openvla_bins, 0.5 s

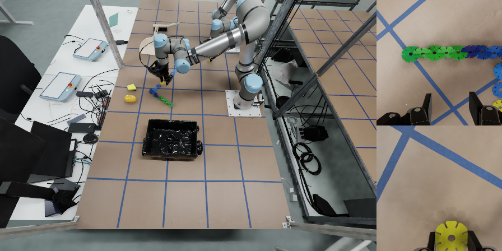R 198 -608 1458, -4 47 88, -49 -78 39, 38. L -165 -303 1116, -4 48 88, -81 -53 25, 44. Camera 1018, 5 -48 -88

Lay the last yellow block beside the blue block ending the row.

128 128 129 128 128 128 105 128 128 128 128 128 128 128
